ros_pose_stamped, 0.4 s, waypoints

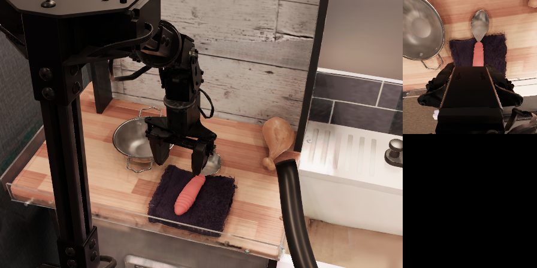R 265 5 66, -6 -2 -100, -10 -100 2, 45. Camera -211 -176 560, 71 23 -66, 30 -95 0
pose: {position: {x: 0.2646, y: 0.0051, z: 0.0658}, orientation: {x: 0.998, y: -0.049, z: -0.029, w: 0.009}}
gripper: {position: 0.0449}

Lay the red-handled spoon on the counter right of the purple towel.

pose: {position: {x: 0.2596, y: -0.0126, z: 0.0509}, orientation: {x: 0.998, y: -0.052, z: -0.045, w: -0.001}}
gripper: {position: 0.0440}
